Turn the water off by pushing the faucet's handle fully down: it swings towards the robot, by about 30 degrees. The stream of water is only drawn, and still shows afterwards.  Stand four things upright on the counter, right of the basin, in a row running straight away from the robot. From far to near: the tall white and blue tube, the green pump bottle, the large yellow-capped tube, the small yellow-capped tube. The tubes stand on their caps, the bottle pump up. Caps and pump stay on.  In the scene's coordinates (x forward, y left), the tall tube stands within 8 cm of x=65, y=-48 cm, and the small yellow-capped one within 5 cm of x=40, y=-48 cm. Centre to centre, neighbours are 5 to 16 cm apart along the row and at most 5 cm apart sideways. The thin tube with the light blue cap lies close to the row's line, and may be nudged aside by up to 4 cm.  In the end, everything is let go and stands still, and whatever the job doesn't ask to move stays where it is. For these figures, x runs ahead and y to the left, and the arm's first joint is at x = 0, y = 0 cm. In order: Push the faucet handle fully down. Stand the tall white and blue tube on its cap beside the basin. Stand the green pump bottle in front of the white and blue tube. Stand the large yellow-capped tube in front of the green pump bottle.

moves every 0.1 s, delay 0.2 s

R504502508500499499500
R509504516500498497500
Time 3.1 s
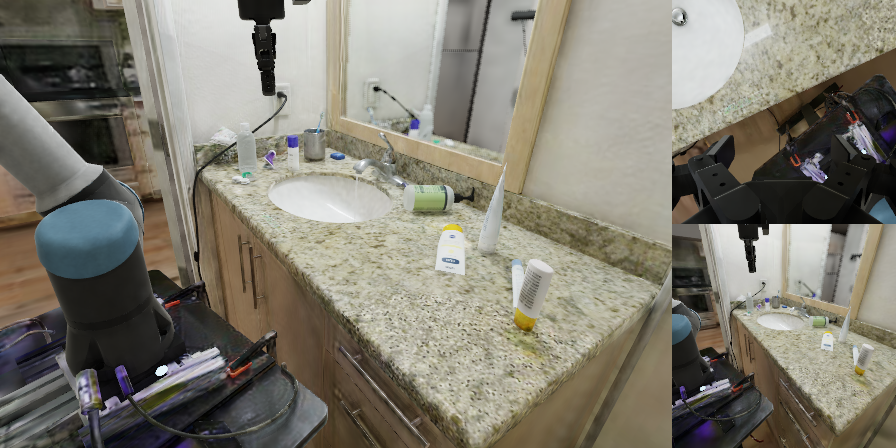C527 R470521423504600502515501401085

R518509533501496495500
R524512543501495493500
R530517556501493491500
R533518560501492490500
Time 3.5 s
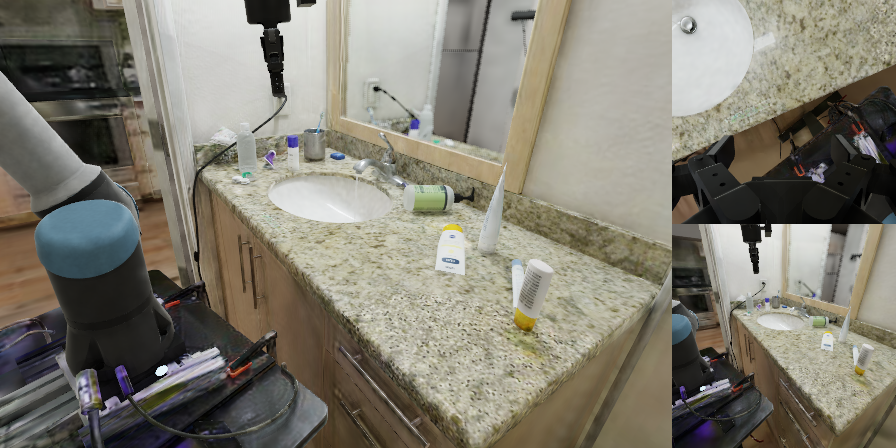C527 R475523433509600504520502402085

R534518563502492490500
R534518563502492490500
R534518563502492490500
R535519564502492490500
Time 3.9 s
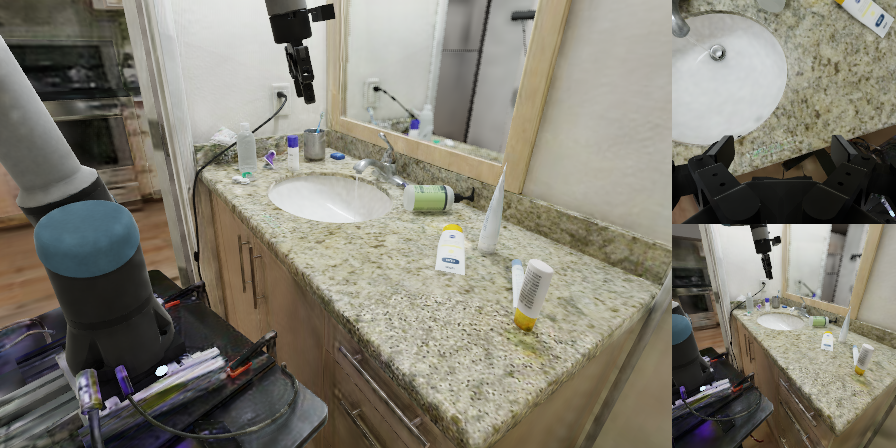C527 R487529456522597508530501404085

R535518563503492490500
R534518563503492490500
R533518561503492491500
R532518560503493491500
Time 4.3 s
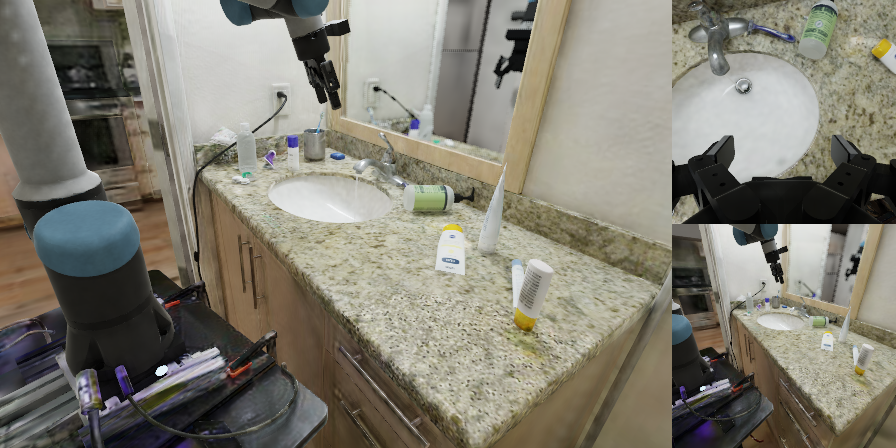C527 R499535480533593515539501408085

R527516551503494493500
R522513543502495494500
R515509528501496496500
R510507520501497497500
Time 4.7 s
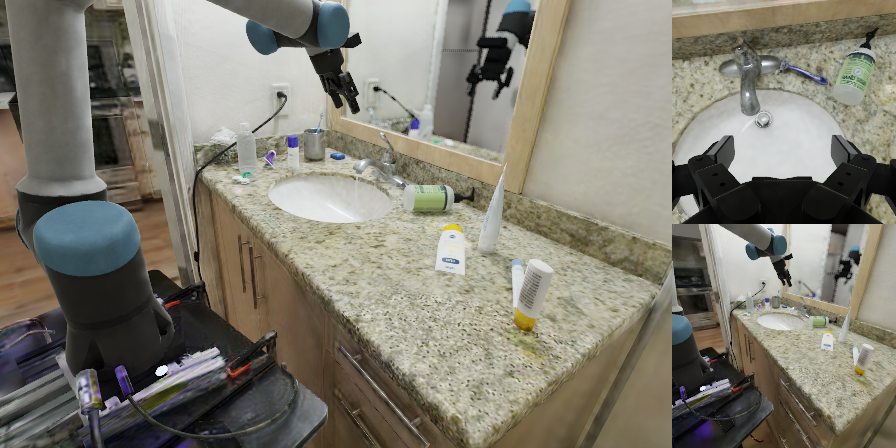C527 R509540500541589522547500411085

R504505509
R501504504
R499502500
R499502500
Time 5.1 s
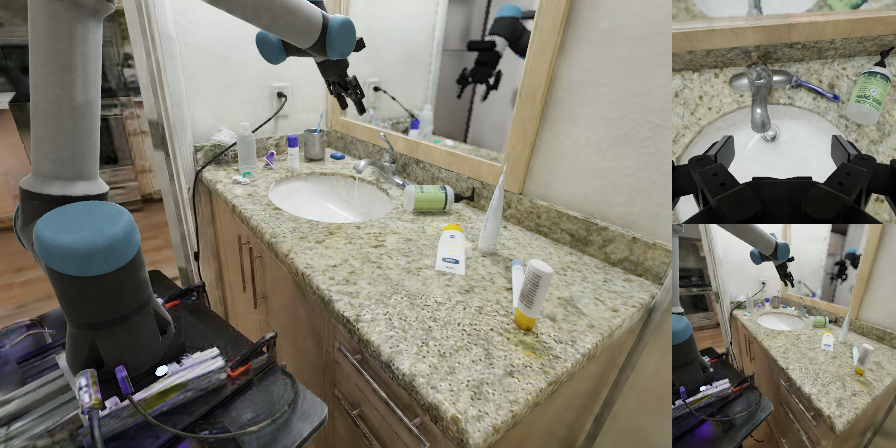C527 R512542505543587524549500413085

R499502500
R499502500
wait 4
R506503506499499501460
R511505513499499501460
R523508525499498502460
R531510533499497502460
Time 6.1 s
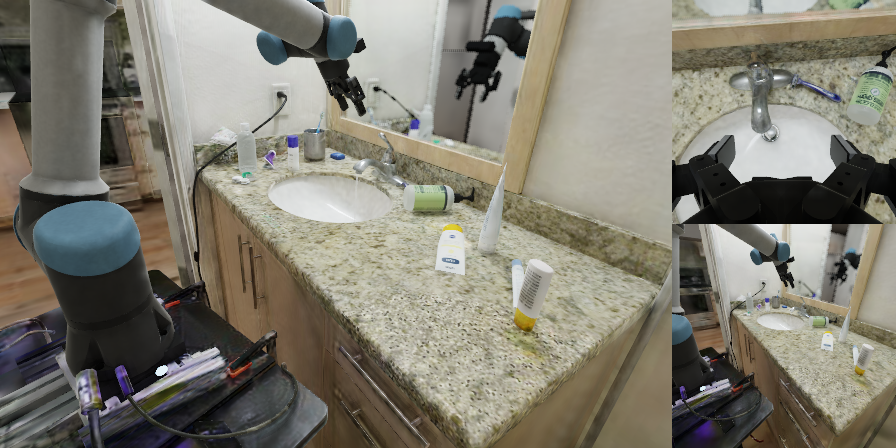C527 R513543507542588524550500413068

R538512540499496503460
R539512540499497503460
R538514538499497503471
R536515535498497502486
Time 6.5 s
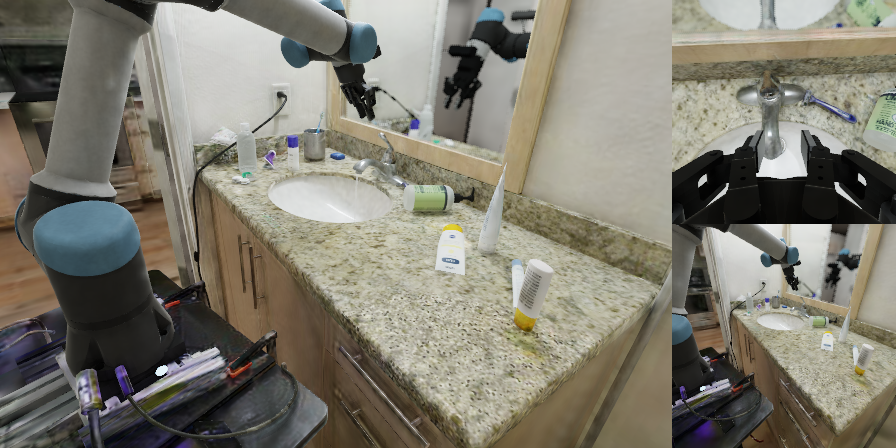C527 R525547521538589524553500415018

R532519529
R530521524
R520523513
R511523506
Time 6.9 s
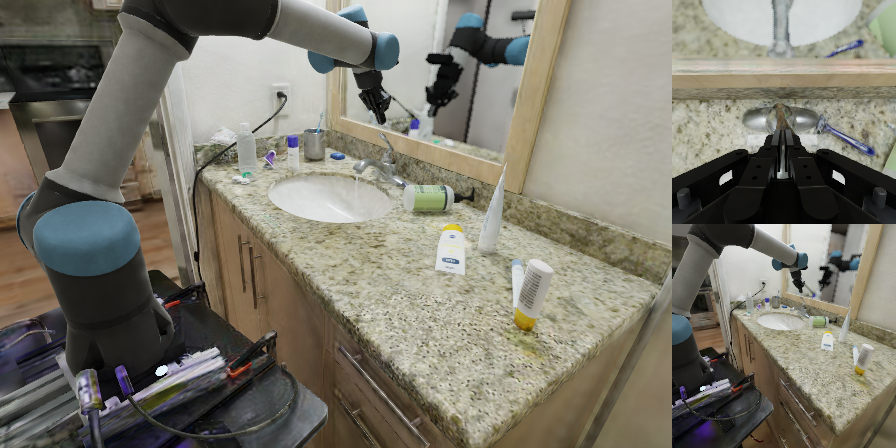C527 R536554533536591523556500417004

R495519494
R485516488
R478512484
R478511486
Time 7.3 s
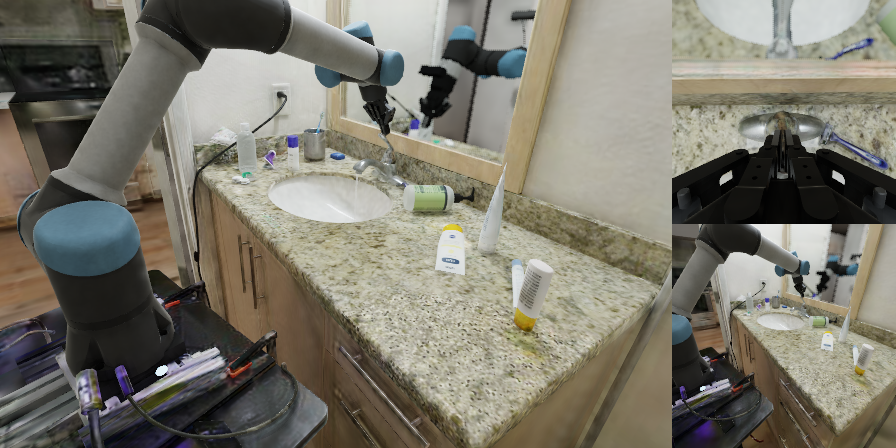C527 R536562533535591523556500417004

R482510488
R485508490
R491505494
R495502496
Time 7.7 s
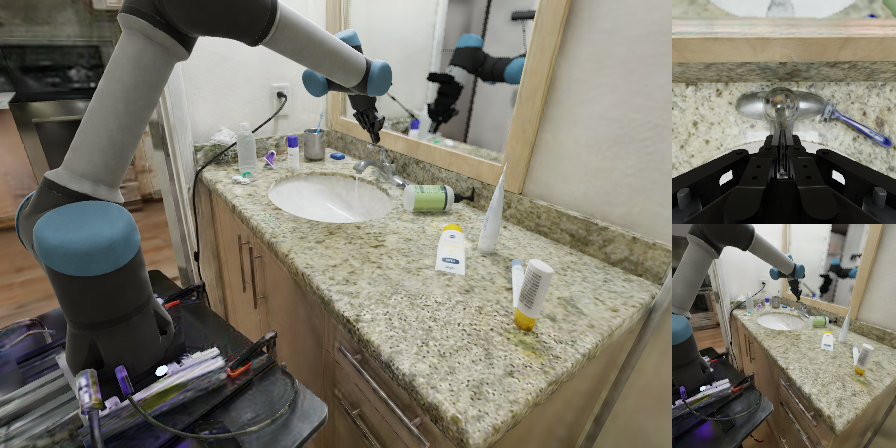C527 R529566528535591523556499417004

R497503498
R497505498
R496506498
R496508497
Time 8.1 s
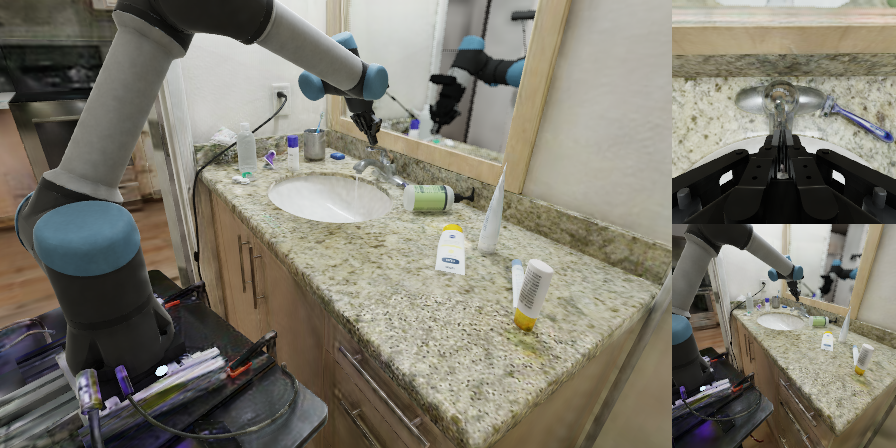C527 R528567527536590524556500417004

R496508497
R496508498
R496508498
R496508498
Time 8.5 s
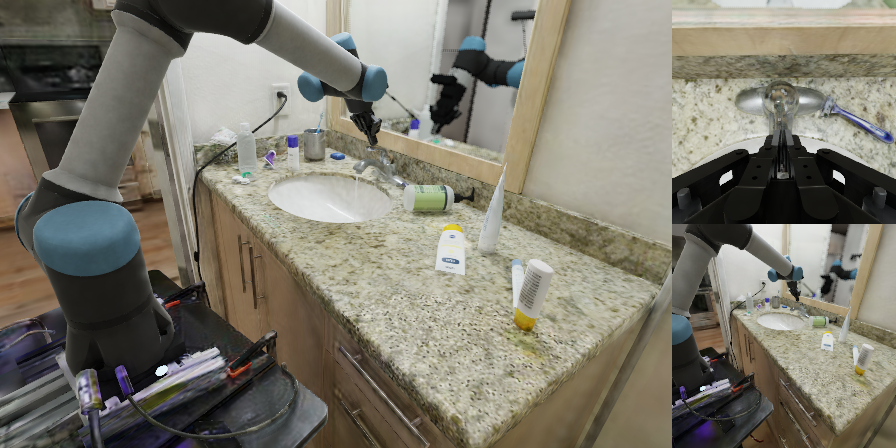C527 R528567527537590525555500417004

R496508498
R496508498
R496508498
R496508498
R496499497
R496490497
R500475488499498502496
R506463481500497501514
R515466461501495500500
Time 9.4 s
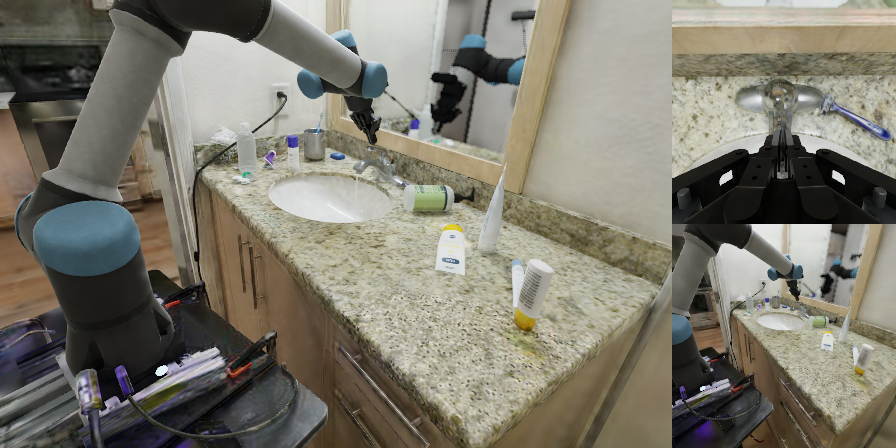C527 R527564526535591523556500417004

R521477447501493499500
R526486434501492498490
R528487433502491498486
R529488432502491498527
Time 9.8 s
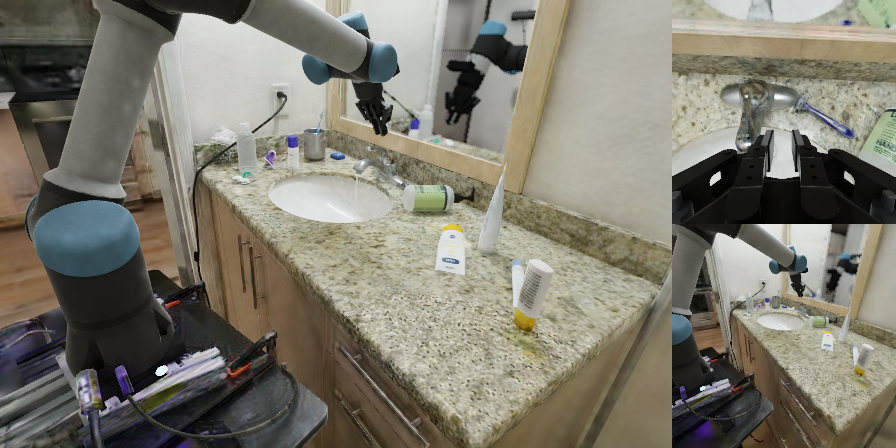C527 R534555509533590527563500422017

R529487432502491498540
R529487431501492498539
R529486431502492498526
R530486432502492498513
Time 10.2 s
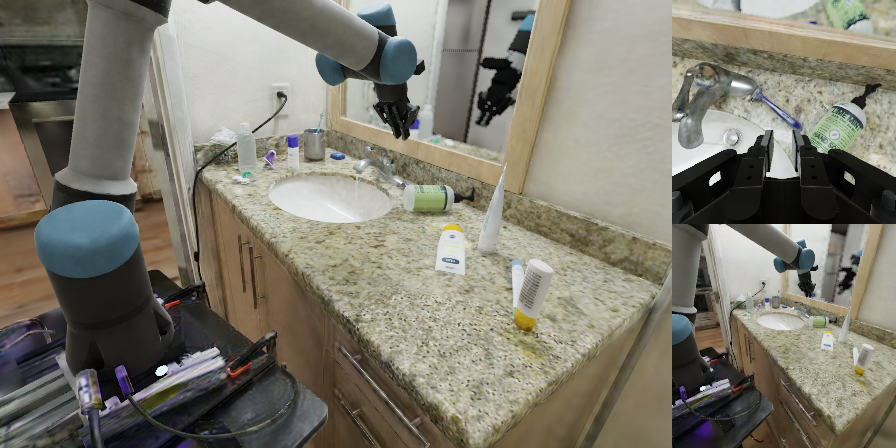C527 R545552484531589532571500430031

R529487432502491498500
R529488432501492498500
R529489431501492499500
R530490432501493499500
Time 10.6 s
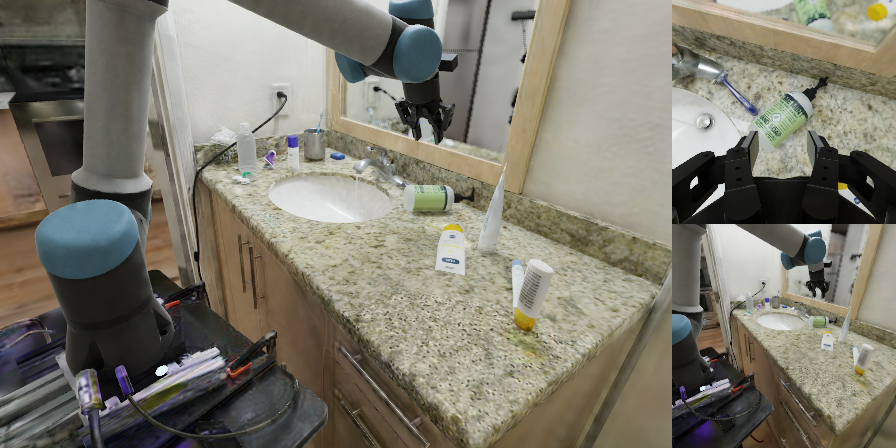C527 R557549460529588537579500438044

R530491432501493499500
R530490434501493498500
R530490435501493498500
R526492445501494499500
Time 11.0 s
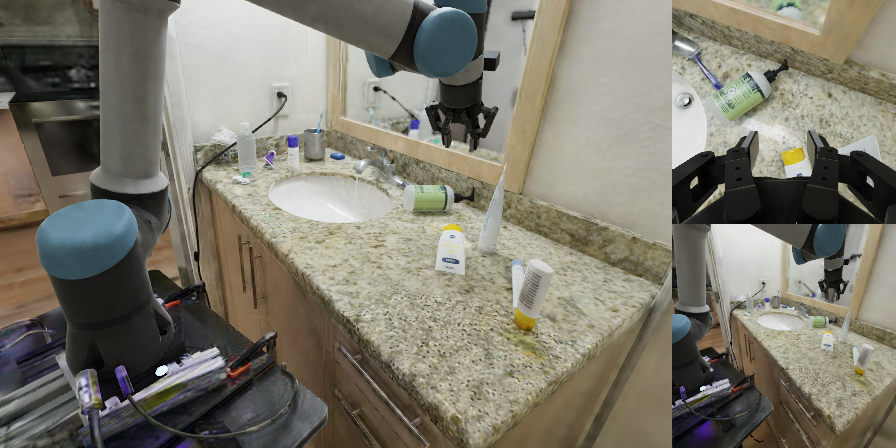C527 R568547436526588541584500446044

R522494454501495499500
R515496469501497499500
R511496478
R505498490
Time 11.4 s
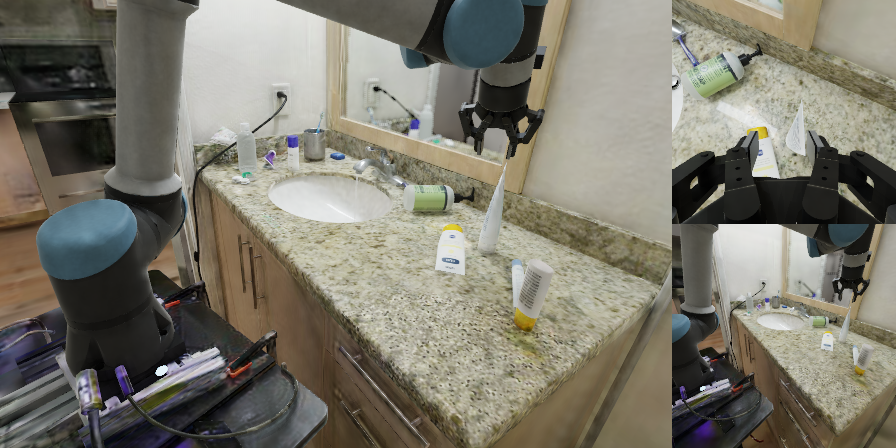C527 R577545419524587544588500452044

R503498495
R501499498
R501498498
R501498499
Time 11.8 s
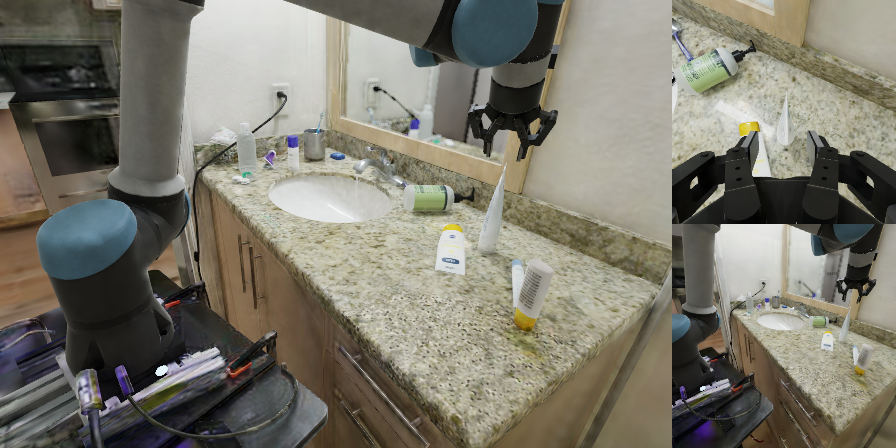C527 R578544416524586544588500452044

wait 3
R501509500
R502518500
R506535506
R508545511
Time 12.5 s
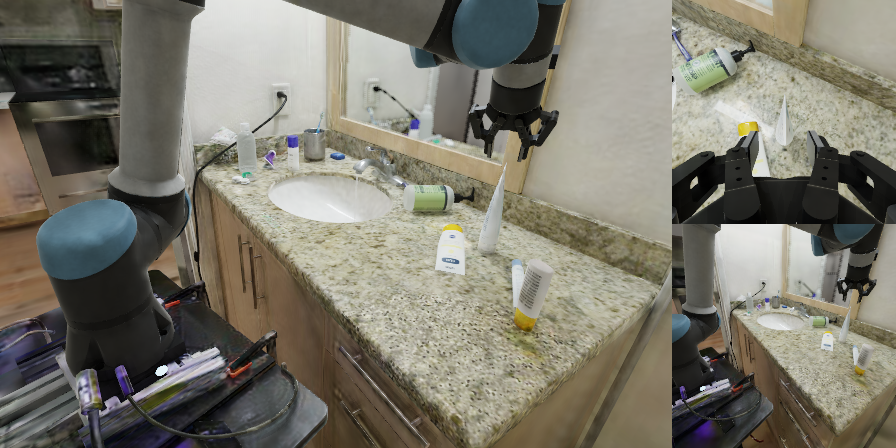C527 R579547416524586544588500452044

R509545515
R508537515
R506525512
R504520510
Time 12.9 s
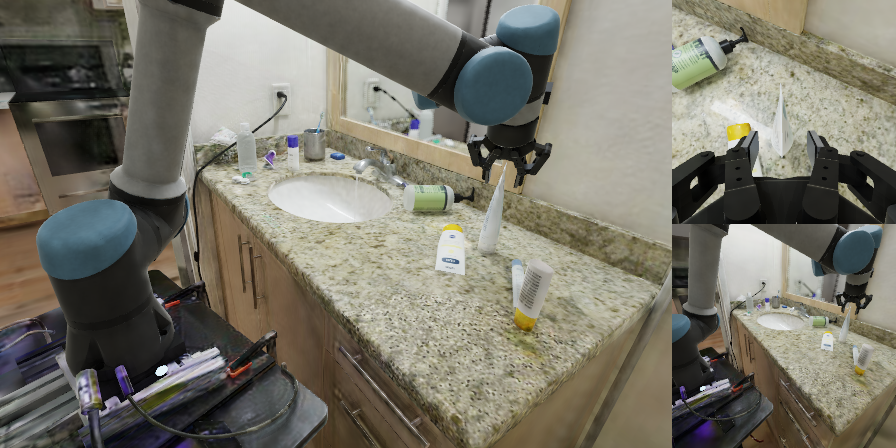C527 R582561421525586544588500452044

R501513506
R501510505
R499506502500500501479
R499504501500500501479
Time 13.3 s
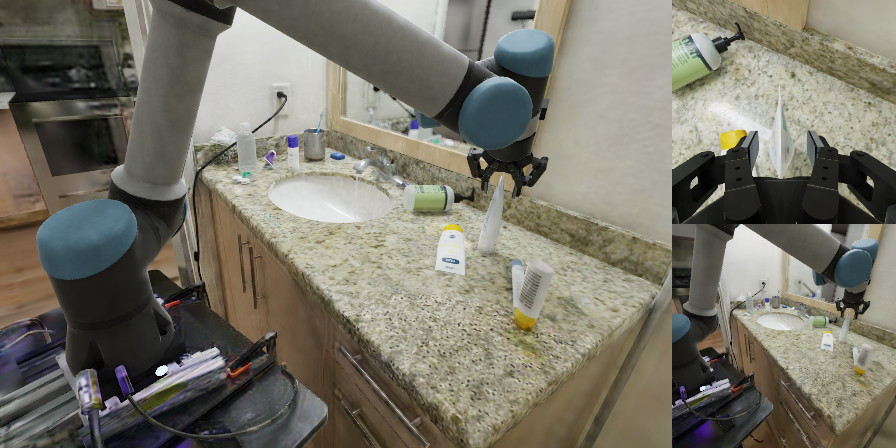C527 R583566423524586544588500452044

R499502501500500500460
R500501501499500500473
R499501501499500500478
R499501500500500501485
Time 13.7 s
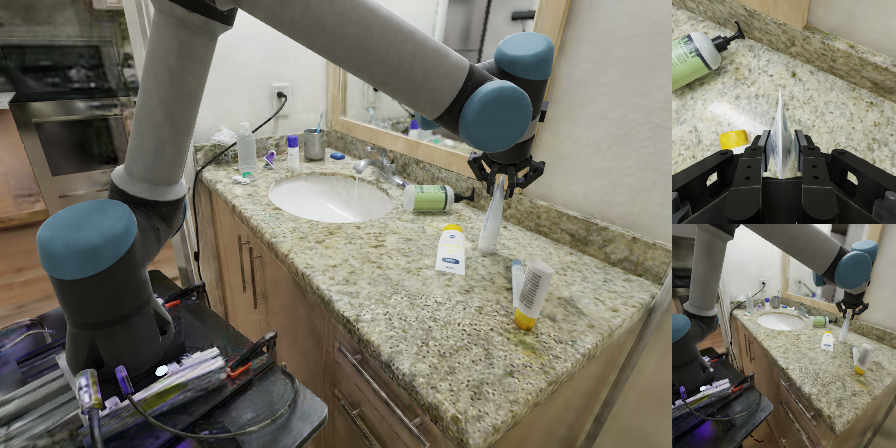C527 R583566423524586544588500452015

R499502500500500501485
R499501500500500501485
hold
hold
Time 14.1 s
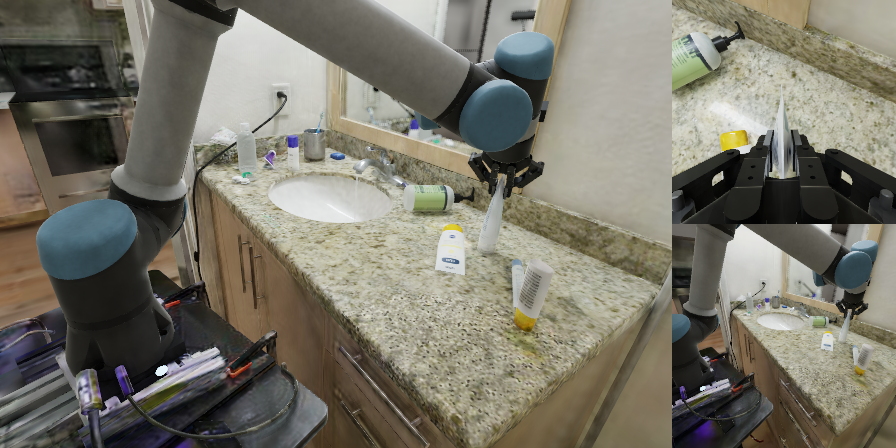C527 R583566423524587544588500452015

hold
R500493500
R500484500
R506471499
R511462498
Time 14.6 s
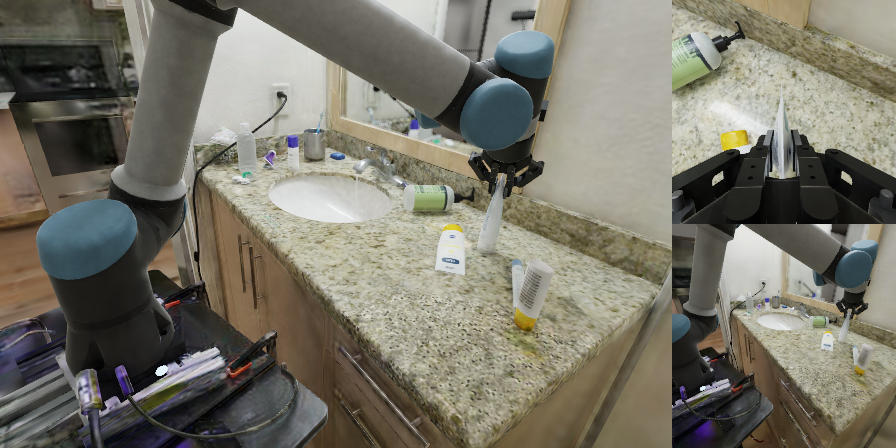C527 R583564423523587544588501452015

R526470495
R536483492
R553496488
R562498486
